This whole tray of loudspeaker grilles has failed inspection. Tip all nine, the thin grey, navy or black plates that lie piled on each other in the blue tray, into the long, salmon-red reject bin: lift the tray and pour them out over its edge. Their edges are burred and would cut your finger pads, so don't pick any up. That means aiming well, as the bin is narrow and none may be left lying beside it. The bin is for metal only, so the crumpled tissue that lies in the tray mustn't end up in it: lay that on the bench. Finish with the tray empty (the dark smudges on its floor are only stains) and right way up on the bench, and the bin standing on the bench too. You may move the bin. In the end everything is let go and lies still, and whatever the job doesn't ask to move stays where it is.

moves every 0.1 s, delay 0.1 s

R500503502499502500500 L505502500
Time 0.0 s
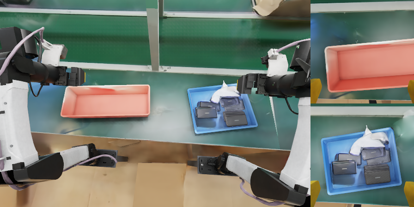C570 R587626316501590544600501495094 L415626326503590544600500492094

R500506503499503501500 L509504500499500498500
R499514507497507502500 L522509499498500496500
R498520512496510502500 L531512500498499494500
R498524515494513503500 L538514500498498493491
R498525514494515503500 L538512499499496492491
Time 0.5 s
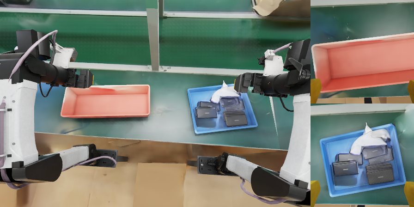C570 R586631318501592540599503489094 L423632326508592538599496489092

R499524515494516503500 L538510498499495492500
R499524514495516503500 L538510498499495491495
R499524515495517503500 L539510499499495491495
R498525514495517503500 L539511499498495491500
R499517511496513502500 L527506499499495493500
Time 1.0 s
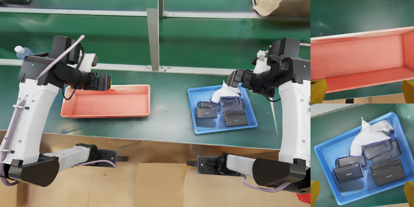C570 R586642323503595531595506470094 L440639324516593532599487490082

R499517511496512502500 L528508500499495493494
R499519513496513502500 L533511501498496492494
R497523515495514502500 L540515499497497491500
R498519511496511501500 L529511500497496493500
R498518511497512501500 L530512499496496492494
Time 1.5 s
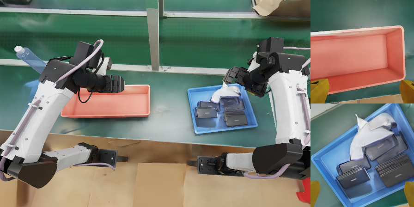C570 R585651327504597523589507454094 L453644323522593530598480492076

R498519513497513502500 L535513500496497491494
R497524515495515502500 L542516499495498490500
R498520511496511502500 L532513499495498492500
R498518512497511502500 L532512498495497492495
R498518513497512502500 L536513499495497491495
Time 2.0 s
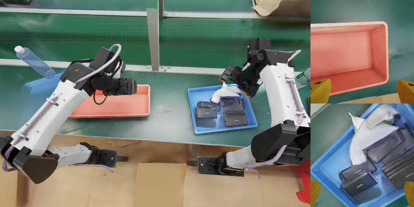C570 R585660331503599515580506440094 L467650323529592526596471495069

R497524515495514502500 L542516498494498490500
R497517514497511501500 L531514498494498493500
R497515515499510501500 L531513497495498493494
R497515516501509501500 L536513498496498491494
R497521517500509501500 L542516497494499491500
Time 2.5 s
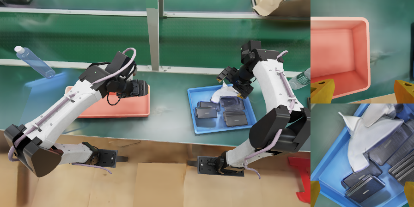C570 R585669334502600507571503429094 L479656322536590523593464497063

R496517512499507501500 L531514496494499493500
R496517508499505501500 L531513496494498493494
R496517507500504501500 L536512497495498491494
R496521506499504501500 L543516497494499491500
R496518503498502501500 L531515495493499493500
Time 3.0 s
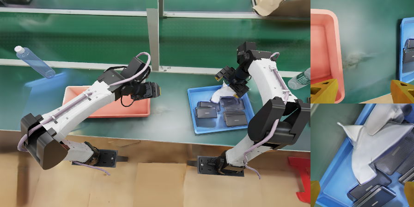C570 R585676337502600506564504424094 L493661322544588519590455499056

R496514502 L530515495493499493495
R496510502 L535513497494499492495
R496510503 L542516496494500491500
R496508502 L532513495494500493500
R496506502 L532510497494499493494
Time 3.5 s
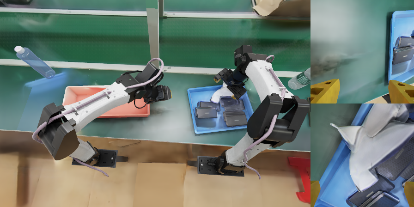C570 R585680337502600505563503422094 L508670320551585513586449503052

R496504502 L537510499495499492494
R496504503 L544513499495499491500
R496504503 L535506500496500492500
R496504503 L535503504497499492500
R496503501 L538501509498499491500
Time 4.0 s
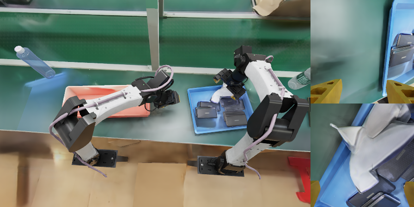C570 R585681338502600505563503422094 L517678318554584508583446508047

R497501501 L541504509498500491500
L532503506498501493500
L527501507499501493495
L525497509500501493495
L524497509500501494500
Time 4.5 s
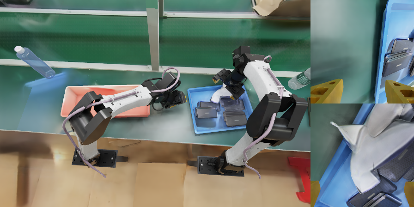C570 R584682338502600504563502423094 L527685321558581507580441510043

L522497507500501495500
L521495506501501495500
L520493506501501494500
L519493507501501494500
L517494507501501495500
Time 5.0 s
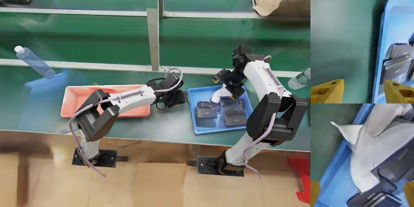C570 R584682338502600504563502423094 L530688322559581506580441511043

L517495507501501496500
L516494507501501496500
L515491506502501495500
L513490505502501495500
L512489504501501495500
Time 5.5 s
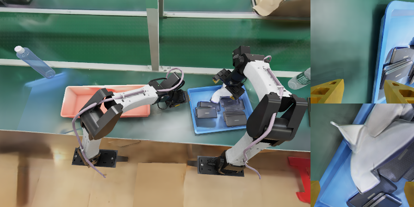C570 R584682338502600504563502423094 L532689323559580506580441512043

L511490503501501496500
L511490503501501496500
L510492503501501497500
L507495502
L504498500
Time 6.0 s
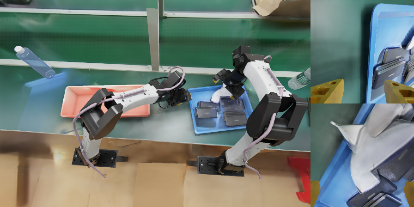C570 R584682338502600504563502423094 L535687324562579506578438511043

hold
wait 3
R500503498500501500500
R500506496499501500500
R499515489496501501500
R498523482494501501500
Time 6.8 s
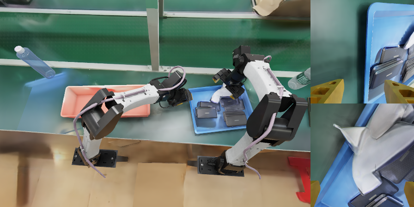C570 R584682339502600506563503422094 L535687323562578506578438510043

R498530479492500502500
R498531480493500502500
R499527484494500501500
R501523486495501501500
R502519488496501500500
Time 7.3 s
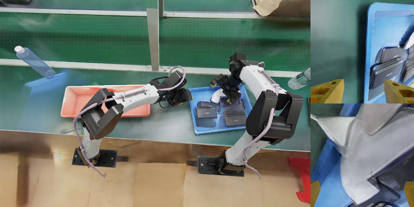C570 R583691335500600501563501422094 L535687324562578506578438510043

R503518488497501500500
R503517487497500500500
R504516486496500500500
R504515486496501500500
R504515486496501500500
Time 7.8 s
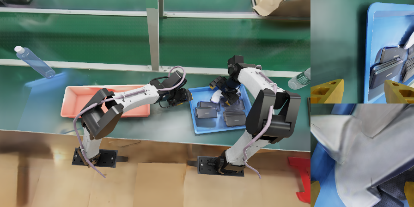C570 R583694335500600502563502422094 L535687324562578506578438510043

R504514487496500500500
R504514488496500500500
R504514488496500500460 L502503500
R504514488496500500460 L505505500
R504511486495500500460 L511510499500500499487
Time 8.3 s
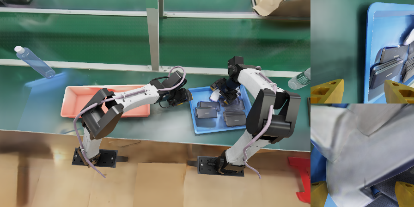C570 R583695335499600503562502422067 L536687323562578506578438510043

R503510488496499499460 L516514499501500498487
R504513488495498499460 L518517500500500498490
R505516487494498498460 L518518501
R506514487494498498460 L516516504
R509518484491499498474 L514512505
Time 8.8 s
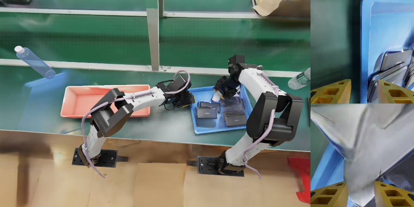C570 R581691336497600507562507422022 L543694323564577504576436509027

R513508484491499497479 L510507504
R517498484490500497481 L506504504
R526488484492501496483 L503502503
R535481486493503496487 L501502503
R536483489496503495490 L500502503
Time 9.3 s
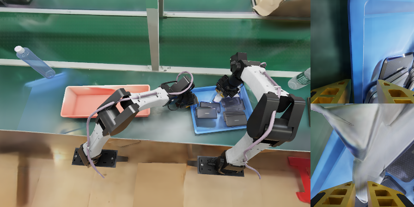C570 R582687334494600502562505422009 L546696323564577504576436510027

R547483492498505493493 L500502502501499501473
R558482494499506491500 L499503502501499501473
R565481495500507490500 L500501501501499500493
R572484497501507487500 L498501501500499499493
R582489497501508484500 L497502501500499499494
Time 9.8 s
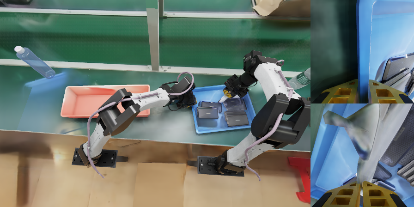C570 R587681330483599498559508420000 L547697323564576506576435508007

R575494498500507481500 L496503499
R582498497499507478500 L494505498
R578503497497506475500 L493505497
R574505497497506474500 L493505497
R570509498496505473500 L493505497
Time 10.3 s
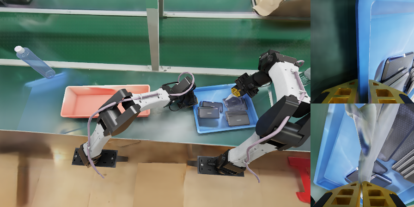C570 R593676330475597502554516417000 L549696324566575506575434508007

R584509497496507473500 L493506497499500500494
R583509497496506473500 L493505498
R581511497496506472500 L493505498
R576515496495505470500 L493504498
R575516496494504470500 L493504498
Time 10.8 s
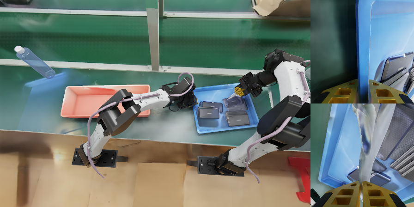C570 R595673330472596503552518416000 L549697323566575507574433508007

R575517496494504470500 L493503498
R575517496494504470500 L493504498
R574517496494504470500 L493503498
R574517496494504470500 L493503498
R574517496494504470500 L493503498
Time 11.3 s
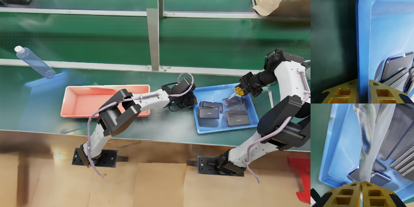C570 R595673330472596503552518417000 L549697323567574507574433508007

R574517496494505470500 L493503498
R574517496494505470500 L493503498
R574517495494504470500 L493503498
R574517495494504470500 L493503498
R500500500500500500500 L500500500500500500494
hold
R504500501
R505501501
R505497500
R505493500
R504484500
R504474500
R510466500504503497500
R515463499507505496500
R524465496511509494500
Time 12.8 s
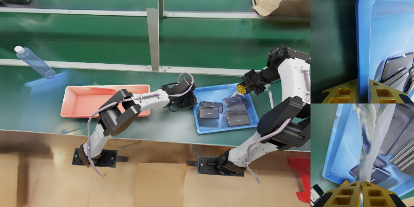C570 R596668330472596504552518416000 L549697323567574507574433508007

R534463493516512493500
R541468490519515491500
R542479486518515492500
R526490486511510496500
R525497485510510497500
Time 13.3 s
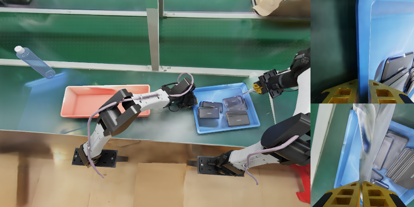C570 R611660328485595526540530413000 L549697323567574507574433508007

R529499487513511497500
R524496487512509498500
R526496485513510497500
R529497487515510496500
R523496487512508497500
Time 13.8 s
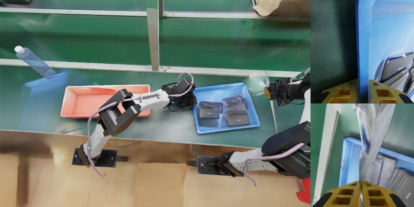C570 R625663324498590544528543414000 L549697323567574507574433508007

R524500486512509497500
R527503487515510496500
R520501487513508497500
R518506485512509498500
R518507489513509497500
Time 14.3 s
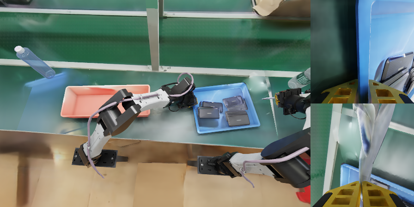C570 R638668320511582557521554418000 L549697323567574507574433508007

R517508488513509498500
R513508488510508500500
R510505490509506500500
R507503492508505500500
R505503493507504500500
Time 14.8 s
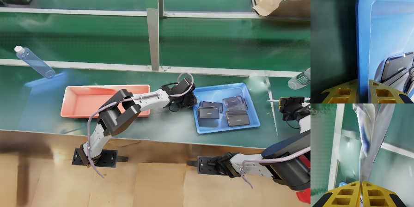C570 R645673317521573565515563424000 L549697323567574507574433508007

R503504493505503501500
R503503494505503501500
R503504494504503501500
R503505494504502501500
R503507494503502501500
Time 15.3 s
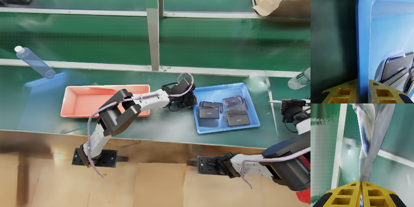C570 R648674316525568568514567427000 L549697323567574507574433508007

R502506494503502502500
R499505495502501502500
R498503496
R497502497
R498502496
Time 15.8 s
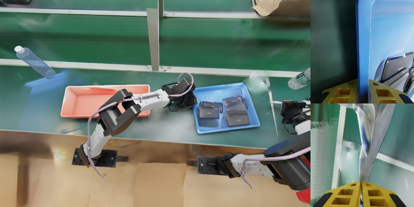C570 R649676315527567569513569429000 L549697323567574507574433508007

R498501496
R499500497
hold
hold
hold
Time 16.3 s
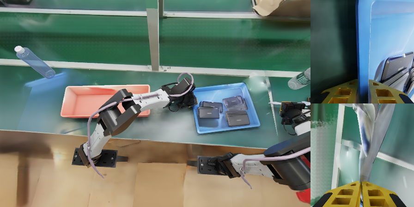C570 R649676314526567570512570429000 L549697323567574507574433508007

R500498500
hold
hold
R500498500
hold
hold
R500498500
R500498500
R500498500
R500498500
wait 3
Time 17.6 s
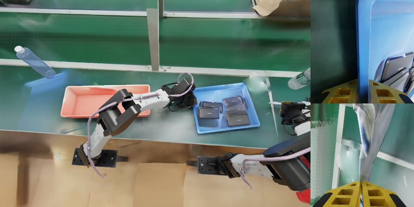C570 R648676314526567570512570429000 L549697323567574507574433508007

hold
R500503500501500500500 L505488502501501496494
R500506499502500501500 L511476503502501493494
R499511499504500503500 L513462503502502490494
R499515498505500504500 L516447503503503487494
R498518499504500505500 L518439503504503485494
R496523499502499506500 L512427504504503485494
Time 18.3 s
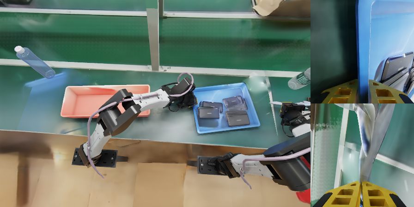C570 R649677314528562573513573433000 L549697323567574507574433508007

R496520499501499506500 L511427504504503485494
R497515499500499505500 L513429504504503485494
R497516500500499504500 L510422504504504484494
R498515500500499504500 L511429501503505485494
R497517499499499504500 L503422502505505485494
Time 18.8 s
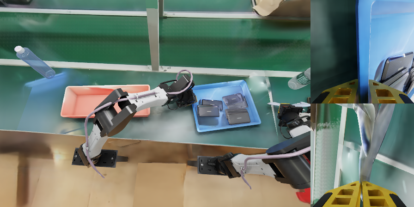C570 R649680314527560575512575435000 L546692324566575507574433510007

R498514499499500504500 L506425503506505484494
R498513500499500504500 L498420504506505484494
R498513500499500504500 L497425502505506485494
R498513500499499503500 L487429501505506487494
R498513500499499503500 L481432502506506487494
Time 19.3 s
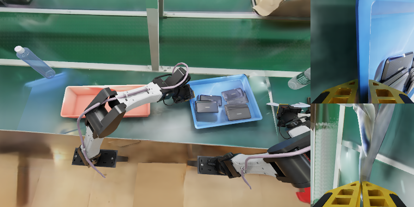C570 R649681314526560575511576435000 L541682327568573508572432509007

R498512499499499503500 L477433502507506487494
R498512499499499503540 L475434501507506487494
R498512499499499503540 L474435499507506487494
R498510500499499502535 L474437497507506488494
R499505500499500501513 L473439494507507488494
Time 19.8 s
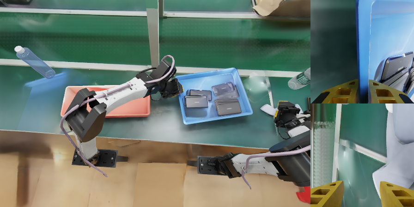C570 R648684314525561575510576435042 L526673330568573510572432509007

R500501500500500500506 L473442493507507488494
R500499500 L473444492506507488494
R500498499 L473447490506507488494
R499497498 L473449488507507488494
R499496497 L473451486507507488494
